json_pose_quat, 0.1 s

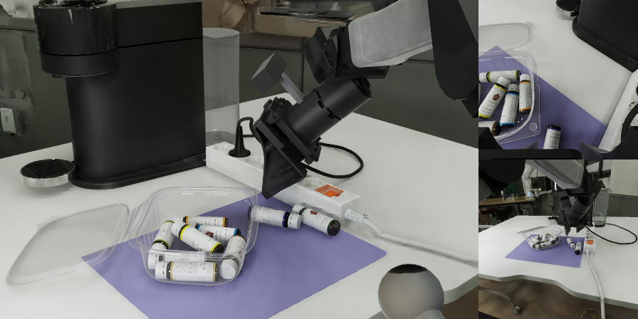R 578 -139 64, 59 44 -68, 64 -77 5, 54. Camera -28 394 421, 74 -57 -37, -61 -79 0
{"arm": {"position": [0.578, -0.139, 0.064], "rotation": [0.114, -0.857, -0.320, -0.386], "gripper": 0.054}}

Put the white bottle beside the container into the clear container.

{"arm": {"position": [0.573, -0.134, 0.028], "rotation": [0.130, -0.865, -0.314, -0.370]}}
